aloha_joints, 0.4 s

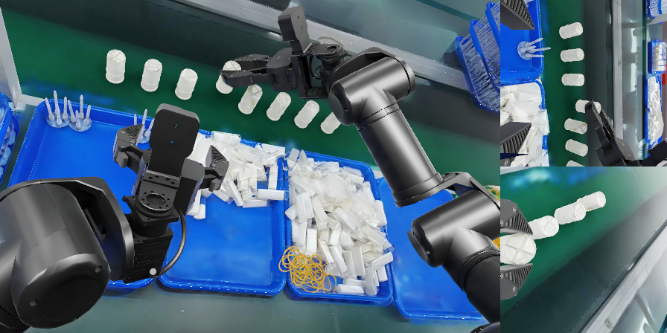R joints -49 -17 33 -64 -11 45 39, 690 -87 77, 49 52 -70, 73 -68 1, 38. L joints -18 47 -32 -137 81 46 56, 459 78 170, 78 -26 -57, -32 -95 0, 108. Camera 149 212 704, 40 -39 -83, -18 -92 35
[-0.323, 0.821, -0.559, -2.391, 1.412, 0.795, 0.973, 1.00, -0.850, -0.305, 0.572, -1.118, -0.185, 0.780, 0.673, 0.35]

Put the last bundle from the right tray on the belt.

[-0.323, 0.821, -0.559, -2.391, 1.412, 0.795, 0.973, 1.00, -0.868, -0.217, 0.586, -0.827, -0.142, 0.555, 0.670, 0.00]
